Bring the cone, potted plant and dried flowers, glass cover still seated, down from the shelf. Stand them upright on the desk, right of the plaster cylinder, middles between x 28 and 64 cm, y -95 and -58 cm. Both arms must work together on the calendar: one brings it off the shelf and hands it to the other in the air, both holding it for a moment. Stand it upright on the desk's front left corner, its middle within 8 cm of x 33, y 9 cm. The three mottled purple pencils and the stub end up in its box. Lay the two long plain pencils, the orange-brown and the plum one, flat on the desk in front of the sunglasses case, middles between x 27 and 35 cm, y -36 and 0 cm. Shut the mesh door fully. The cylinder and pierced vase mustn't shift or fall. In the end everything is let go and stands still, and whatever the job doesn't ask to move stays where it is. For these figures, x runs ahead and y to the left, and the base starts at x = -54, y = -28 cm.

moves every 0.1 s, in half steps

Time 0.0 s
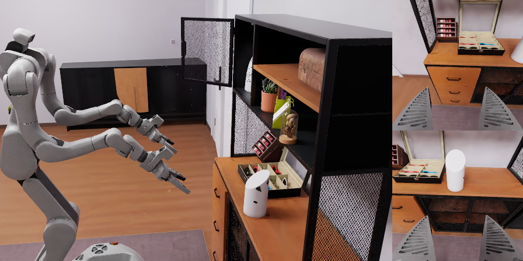C520 R488713645576564515519500402119e341654629 L467712758575564514519498402119e320654742 E500530

R499494504 L495498507 E502500
R498488510 L492494513501500496500
R497480516500500498500 L485494517501500494489
R499476518501500496500 L482494519501500494489
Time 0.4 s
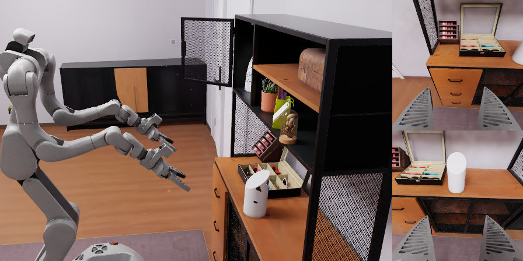C520 R488710648576563516519501402119e340654630 L465710761577562515520499402110e317655743 E500530

R497478516 L480492521501500494495
R493480515500498498500 L482492519
R495478515 L482492519501500494500
R495480517500500498500 L482490519501500494500
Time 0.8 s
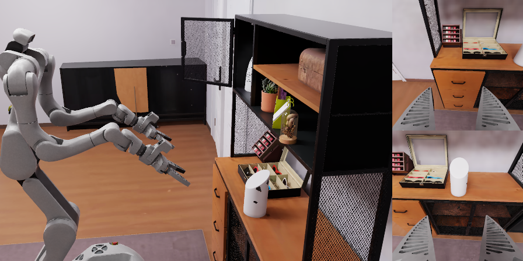C520 R487705651577561516520501402119e339654631 L462707766579559516520499402107e312655744 E500530

R495484513 L483496513
R495484513499500496493 L485494514501500496491
R495482513499498496493 L485492517499500494491
R495478515 L482492519499500494495
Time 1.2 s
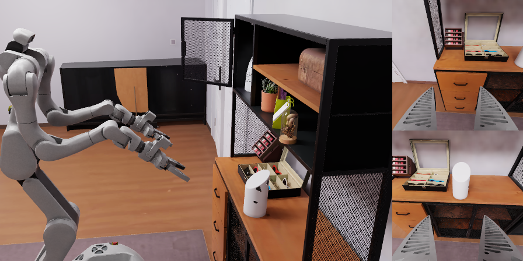C520 R487701654579559517520501402112e338654633 L459706770581556516520499402098e307655745 E500530

R495476515 L480492519501500494500
R495478515500500498500 L482490519501500494500
R499474516 L482492519501500494500
R497476516501500496500 L482490519501500494500
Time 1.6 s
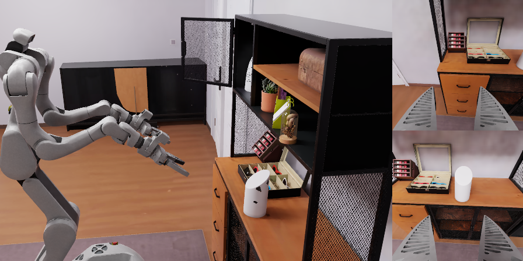C520 R486696657580558518521501402112e337654634 L456703775583552517521499402098e302655746 E500530

R498482512 L486494512
R498482510 L486494512501500496490
R497480514498500498500 L485492516501500494490
R499474516499500496500 L482490519501500492495
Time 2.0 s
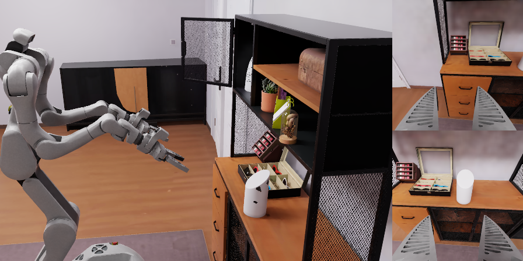C520 R486692660581557518521501402112e337654635 L453701778585549518521500402088e298654747 E500530

R497474516501500496500 L482490519501500494500
R495476515 L482492519501502494500
R495480515500500498500 L482490519501502494500
R497476516499500496500e496502497 L480492519501500494500
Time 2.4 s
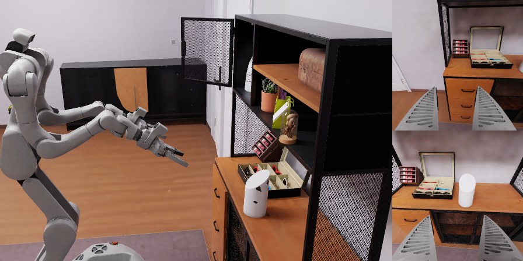C520 R485687663582555518521501402112e336653637 L450699783587545519521500402088e293654747 E500530

R498482510e499502494 L488494512
R498482512500498498494 L488494512499500496491
R497480516502498498494 L485490516499500494491
R496474522503498496500 L482490519501500494495
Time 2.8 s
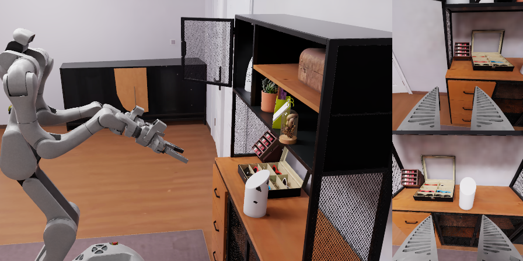C520 R485683665583553519522501402105e336653637 L447697786589542520522499402078e289653748 E500530

R496474522 L482492519501500494500
R496476520500500498500 L482490519501500494500
R498476520501500496500 L482492519501500494500
R499472518 L482492519501500494500
